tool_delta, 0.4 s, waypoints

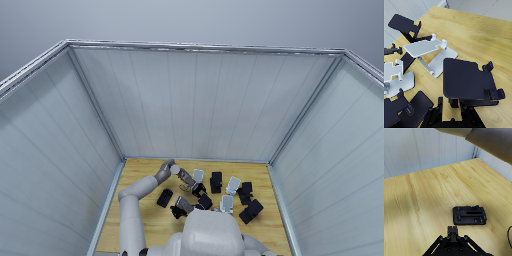R -84 1040 343, -78 50 37, 43 0 91, 0. L 108 1103 443, 70 56 -43, -67 32 -67, 29. Camera 1178, 2 73 68, 100 -3 0

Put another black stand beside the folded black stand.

R500500500500500500500 L500502539499500500501
